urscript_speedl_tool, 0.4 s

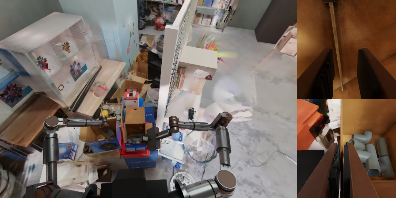R -43 1020 405, -72 69 0, -4 -4 100, 3. L -343 1181 495, -6 99 -13, 83 -3 -56, 20. Camera 1453, 0 78 62, 100 0 0

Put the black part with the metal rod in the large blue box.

speedl(in_tool([0.000, 0.000, 0.000, 0.00, 0.00, 0.00]), a=5) # right
rq_move(255) # right
speedl(in_tool([-0.013, 0.006, -0.130, 0.00, 0.00, 0.00]), a=5) # left
rq_move(186) # left
